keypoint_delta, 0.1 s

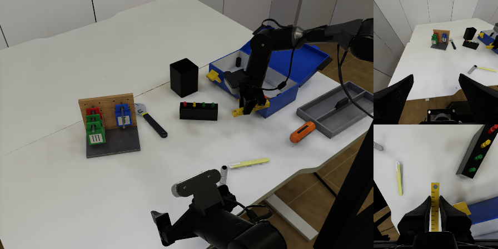R 177 710 831, -14 99 -10, -31 6 95, 16. L -11 575 394, -49 53 69, 84 7 55, 100. Camera 803, 0 68 73, 100 0 0

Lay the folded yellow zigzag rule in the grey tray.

R565473525490503533517501505 L500500500504500503496499498
